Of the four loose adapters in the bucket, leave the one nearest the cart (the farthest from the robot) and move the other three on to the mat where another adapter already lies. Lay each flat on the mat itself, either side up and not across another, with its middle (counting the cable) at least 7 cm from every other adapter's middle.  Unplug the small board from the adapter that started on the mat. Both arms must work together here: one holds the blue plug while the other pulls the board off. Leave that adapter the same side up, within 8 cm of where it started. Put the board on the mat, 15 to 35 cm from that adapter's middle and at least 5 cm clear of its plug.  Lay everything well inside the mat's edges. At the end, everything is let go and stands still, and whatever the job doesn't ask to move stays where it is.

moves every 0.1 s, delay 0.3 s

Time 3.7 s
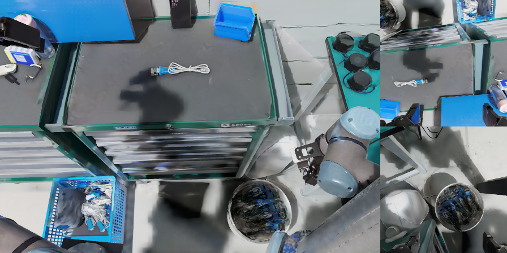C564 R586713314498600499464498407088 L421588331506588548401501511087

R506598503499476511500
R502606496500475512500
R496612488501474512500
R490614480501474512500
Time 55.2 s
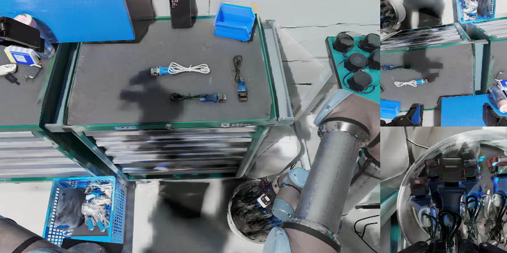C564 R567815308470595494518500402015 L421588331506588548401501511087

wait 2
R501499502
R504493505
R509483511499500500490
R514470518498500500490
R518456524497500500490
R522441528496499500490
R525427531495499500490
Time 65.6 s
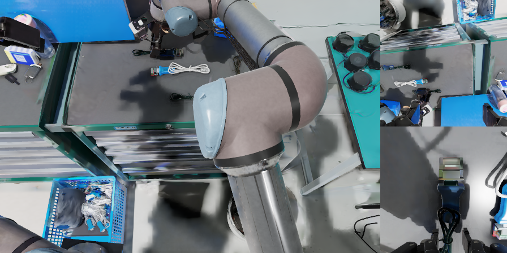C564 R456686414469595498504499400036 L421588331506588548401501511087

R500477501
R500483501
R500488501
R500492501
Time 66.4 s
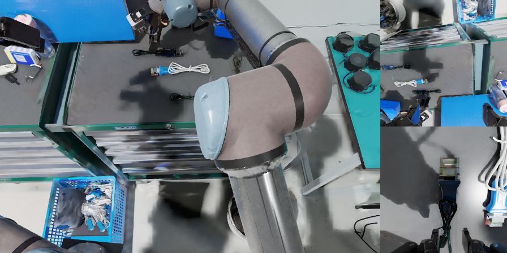C564 R456679414469595498504499400036 L421588331506588548401501511087

hold
hold
hold
hold
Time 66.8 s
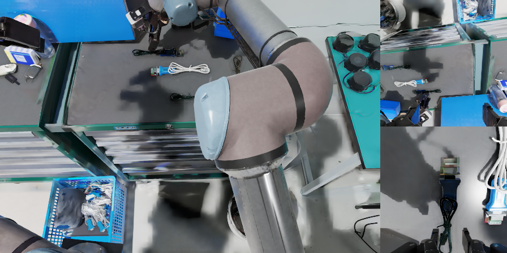C564 R456677414469595499504500400036 L421588331506588548401501511087

R500502499
R500502499
R500502499
hold
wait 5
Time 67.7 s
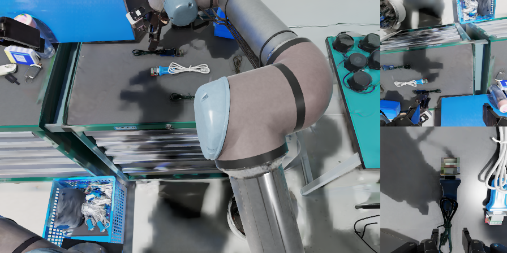C564 R456678414469595499504500400036 L421588331506588548401501511087

hold
R503498497
R510497487500499498500
R519495472500499497500
R529493455501498496500
R536493442501497496500
R538494437501497496500
R533495445500497497500
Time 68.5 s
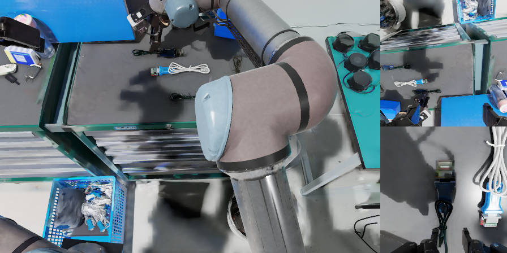C564 R459677410470596498504499400036 L421588331506588548401501511087

R524497460500498497500
R515498475
R508499487
R504499494
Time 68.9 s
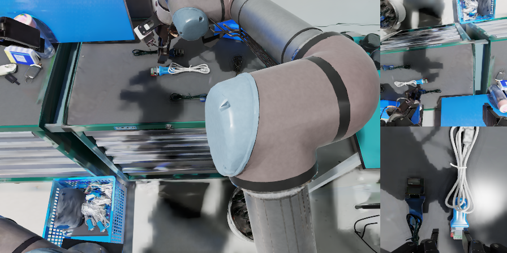C564 R467676396473596498507500400036 L421588331506588548401501511087

R502499498
hold
hold
hold
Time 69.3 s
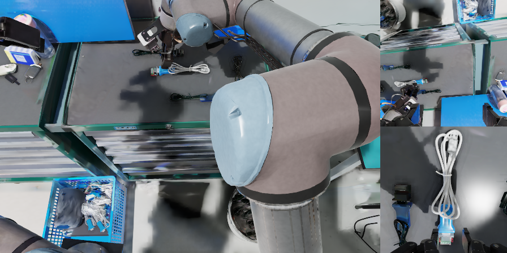C564 R469676393475597498507500400036 L421588331506588548401501511087

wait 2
L501501502500499499500
L505503506499497498500
L510507514497493495500
L516513523494489491500
R500502499 L523519533492484487500
L528526542490479484500
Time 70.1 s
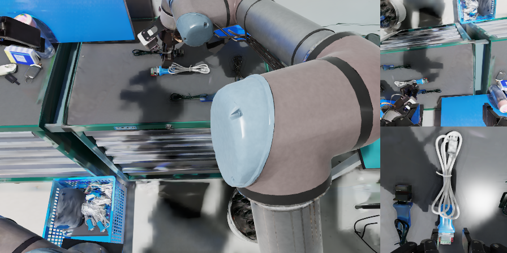C564 R469675393475597498507500400036 L421588332506588547401501510087

L533534551487474481500
L537542558485470479500
L539551565483466477500
L540560569481463476500
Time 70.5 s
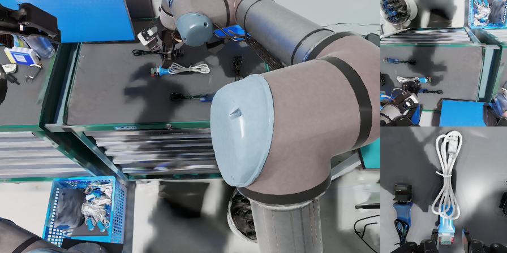C564 R469675393475597498507500400036 L427593340510590542401513495087

L540569572479460475500
L538578573477458475500
L536586572475456476500
L532592569474455476500
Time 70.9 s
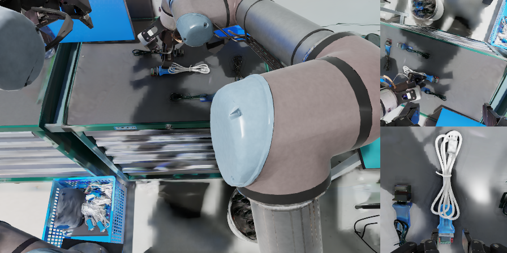C564 R469676393475597498507500400036 L436606356517593532411528465087

L529598565473455477500
L525601560472455479500
L521602554472457480500
L517601547473458482500
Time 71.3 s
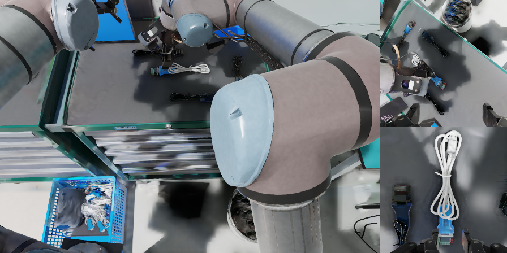C564 R469676393475597498507500400036 L445626373527594521437534430087

L513597540474461484500
L510591533475464485500
L507582527478469487500
L505571521481473489500
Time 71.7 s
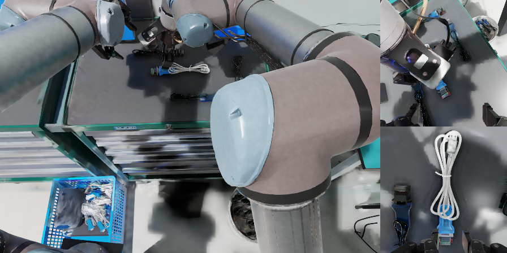C564 R469676393475597498507500400036 L449647384535593512467524409087

L503558515484479492500
L502543510488485494500
L501528507492490496500
L500516504496494498500
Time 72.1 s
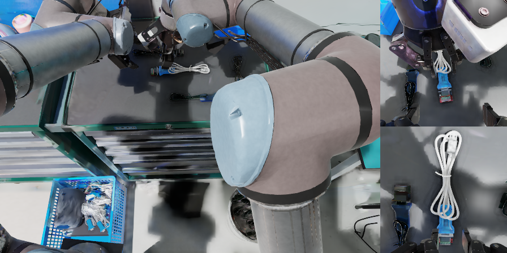C564 R469676393475597498507500400036 L452669392544589505497507400087

L500508503498497499500
L500504502
L500502501
hold
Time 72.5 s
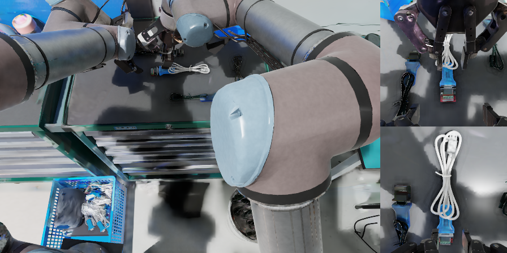C564 R469676393475597498507500400036 L452676393547588503506500400087

hold
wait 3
R499505502500500500511 L502504500500500500461
R499509503500500500511 L505508500500500500461
R498514504500500500511 L508513500500500500461
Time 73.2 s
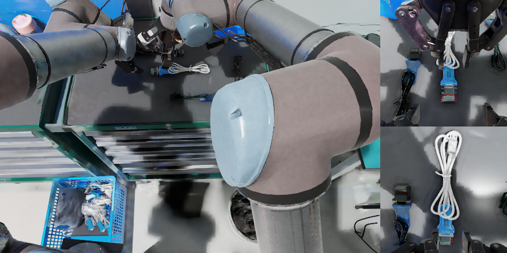C564 R469676393475597498507500400036 L452676393547588503506500400087

R497519505500501500511 L510516499
R496521504500501500505 L511518499500500500477
R496522503 L511519499500500500492
R495522501 L511519499
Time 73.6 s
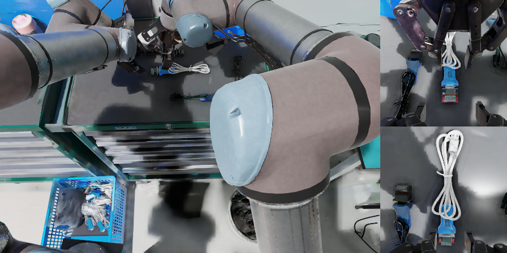C564 R469677394475597498507500400048 L453678394547588503506500400056

R495523500 L511520499
R495522499 L510519499
R495521498 L510517499
R496518498 L508514499
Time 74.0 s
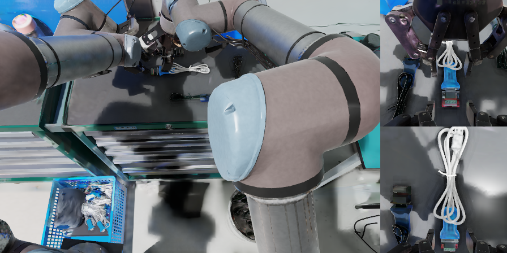C564 R468681395474597499506500400048 L455682394547588503507500400048

R497515498 L506511498
R498511498499500500460 L504508498499500500460
R499508498499500500460 L502505498499500500460
R499506498499500500460 L502503498499500500460
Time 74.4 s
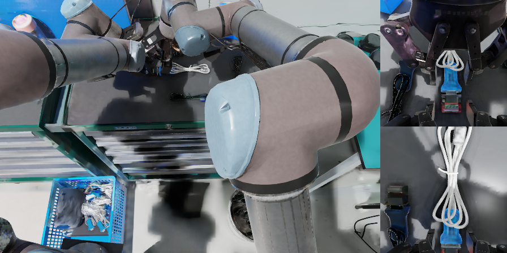C564 R467685395474597499506501400048 L457686394547588503507500400048

R499505499 L501502499
R499504499499500500462 L501501499500500500468
R500504499499500500468 L501501499500500500480
R500504499500500500468 L501501499500500500481
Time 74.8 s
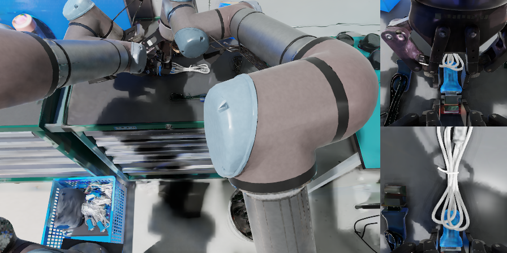C564 R467686395474597499506500400032 L458687394547588503507500400020

R500503499500500500468 L501501499500500500480
R500503499 L499500499
R500503498 L496500498
R500503498 L493500498
R500503498 L491500498
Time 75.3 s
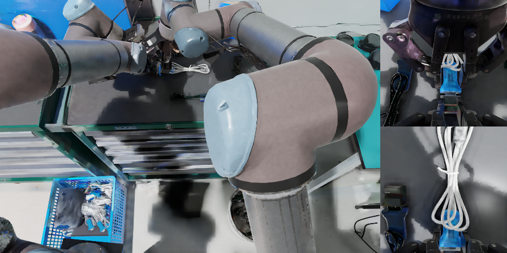C564 R467687395474597499506500400032 L458687394547588503507500400020

R500503498 L488500498
R501504498 L486500498
R501504499 L485500498
R502503499499500500470 L486500498
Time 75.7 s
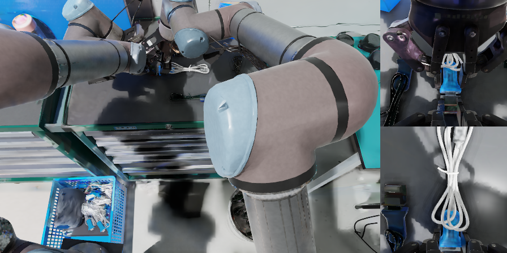C564 R466686395474597499506501400032 L457687394548588503507500400020

R502503499499500500471 L487499499
R502503499499500500472 L488498499
R502503499499500500472 L489498499
R502502500 L490497499
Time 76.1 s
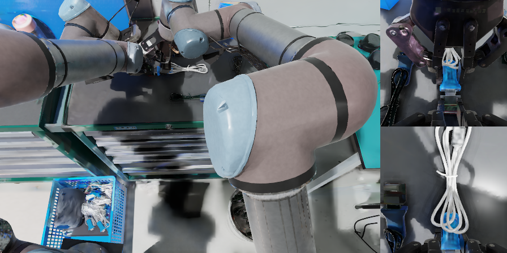C564 R466687394474597499506501400028 L454687394548588503507500400020

R502502500 L490496499
R503503500 L490496500
R502502500 L494496500
R502502500 L494495500
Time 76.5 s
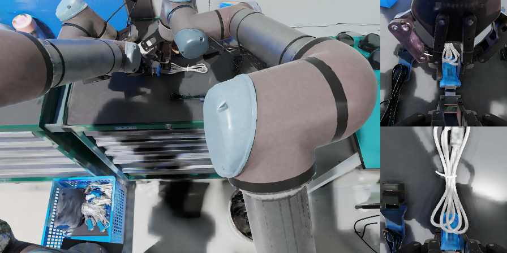C564 R466687394474596498506500400028 L452687393547588503507499400020

R502502500 L495495500
R502502500 L495495500
R502502500 L495495500
R502502500 L495495500
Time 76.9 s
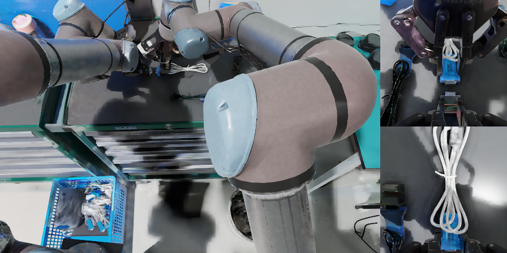C564 R466687394474596498506500400028 L451687393547588503507499400020

R502502500 L495494500
R502502500 L495494500
R502502500 L496494500
R502502500 L496494501
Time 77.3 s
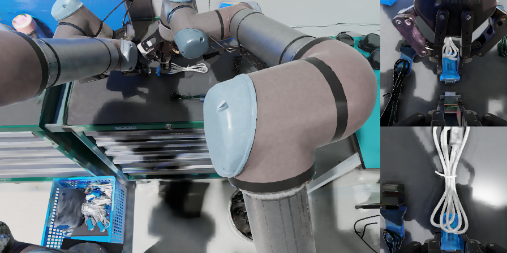C564 R466687394474596498506500400028 L450686393547588503507499400020

R502502500 L496494501
R502502500 L496495501
R502502500 L497495501
R502502500 L497495501
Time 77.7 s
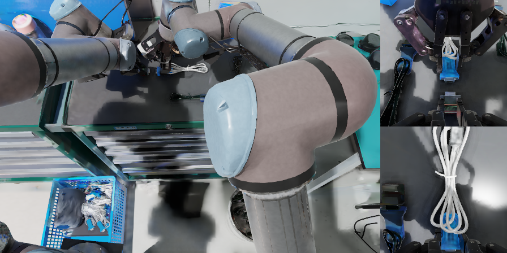C564 R466687394474596498506500400028 L450686393547588502507499400020

R502502500 L498496501
R502502500 L498496501
R502502500 L499497501
R502502500
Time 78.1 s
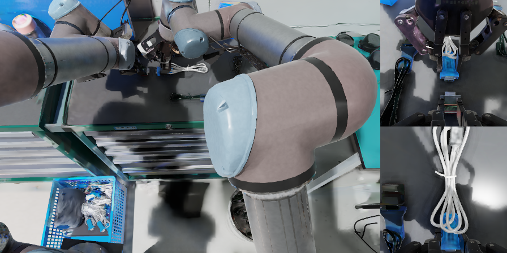C564 R466687394474596498506500400028 L449685393547588503507499400020

R502502500
R502502500
R502502500
R502502500
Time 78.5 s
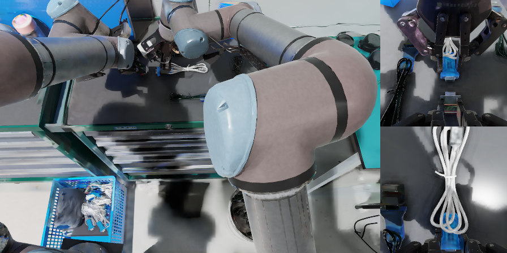C564 R466687394474596498506500400028 L449684393547588503507500400020

R502502500
R502502500
R502502500
R502502500500500499522 L494501499
R502502500500500499522 L489501499
R502502500500500499522 L483500499
R502502500500500499522 L479500499
R502496500500500500521 L477499499
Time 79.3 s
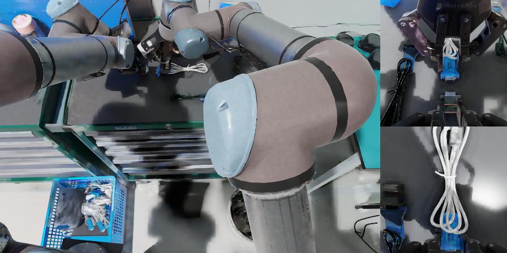C564 R466687394474596498506500400028 L448684393547588503507500400020

R501489500500500500507 L476498499
R501484500 L476498499
R501478501 L476498499
R501475502 L476498499
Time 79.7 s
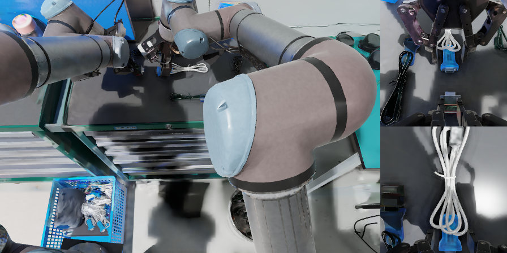C564 R467687394474597498506500400050 L444685393547588503507500400020

R501474502 L476499499
R502474501 L479502499
R502473501 L483506499
R502473501 L488507499
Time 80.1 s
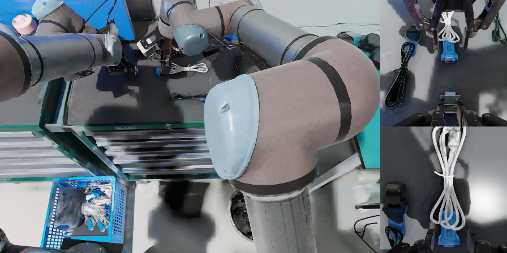C564 R467683394474597498506499400050 L438684392547588503507500400020

R502473501 L493508499
R502473502 L496507499500500500531
R502474502 L498505499500500500531
R502474502 L498504499500500500531
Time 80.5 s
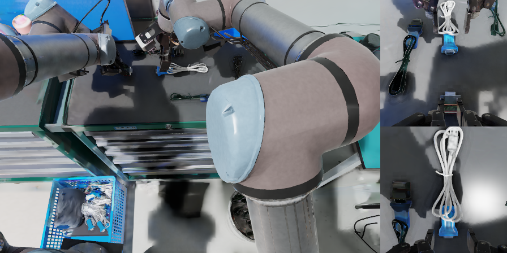C564 R467678394474597498506499400050 L434685392547588503507500400020

R502474501 L499503499500500500531
R502474501 L499497499500500500522
R502473501 L499491499500500500505
R502473501 L499485499
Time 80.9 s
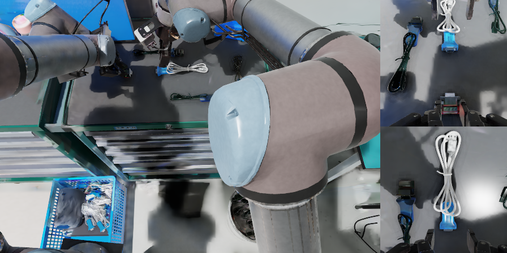C564 R467673394474597498506499400050 L434686392547588503507500400036

R502473501 L500479499
R501479501 L500476500
R501485501 L500476501
R501490501 L500479501
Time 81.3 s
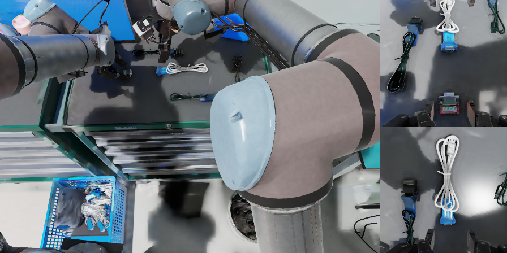C564 R468667394474597498506499400050 L433684392547588503507500400050

R501493501 L500481501
R501495501 L500482501
R500497501 L500483501
L500485501
